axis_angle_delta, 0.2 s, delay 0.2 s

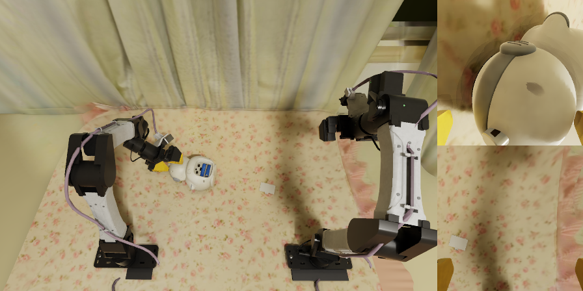R 279 -349 297, 47 2 -88, 3 -100 -1, 94. L 311 185 57, -12 -71 -70, -12 -69 72, 94. Camera -169 -1 877, 57 1 -82, 1 -100 -1

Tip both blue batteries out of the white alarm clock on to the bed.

right position: 0.0 0.0 0.0
left position: -0.4 -1.4 -0.5; rotation: -0.81 0.59 0.04 1.2
